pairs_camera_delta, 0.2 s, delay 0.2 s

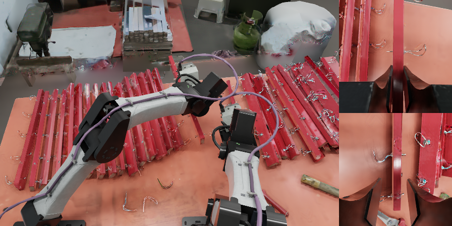R 234 110 802, 29 -8 95, 91 -28 -30, 40. L 63 -44 903, -16 -31 94, 96 -26 8, 15. Camera 764, 0 -63 -78

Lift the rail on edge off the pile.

R: position x=+2 y=-5 z=-2 rotation rx=+1.2 ry=+0.6 rz=+0.2 grip=-1 | L: position x=-1 y=+0 z=+0 rotation rx=-0.1 ry=-0.2 rz=+0.1 grip=-15
